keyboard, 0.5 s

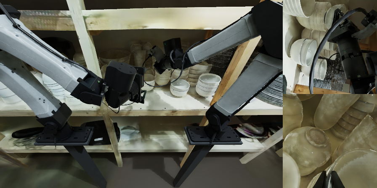R 94 255 627, -31 40 86, 70 -52 49, 6. L 12 235 395, 50 18 85, 0 -98 21, 98. Camera 427, 0 61 79, 100 -1 0

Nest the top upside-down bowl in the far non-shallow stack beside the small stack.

R> d3 f18 w5 k6 e1 x6
